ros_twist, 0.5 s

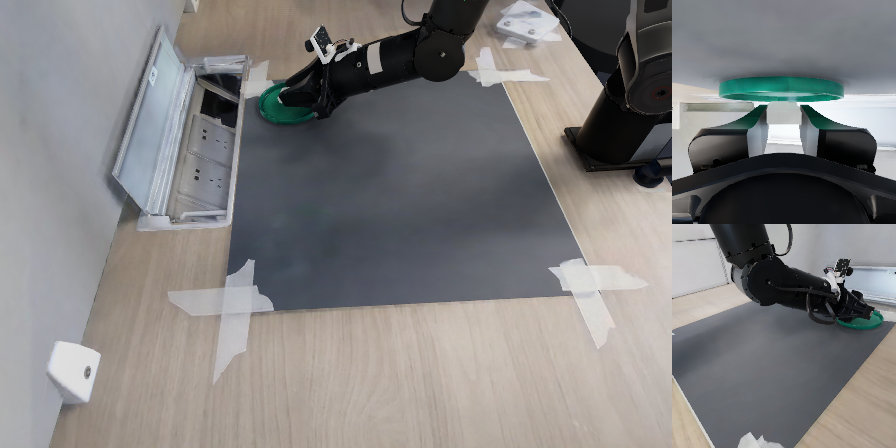R 412 -133 28, 85 -28 -44, 31 95 -1, 24. Camera 377 412 430, -2 -60 -80, -100 7 -2

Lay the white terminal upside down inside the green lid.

twist: {linear: {x: 0.000, y: -0.001, z: -0.011}, angular: {x: -0.02, y: 0.00, z: 0.01}}
gripper: {position: 0.012}
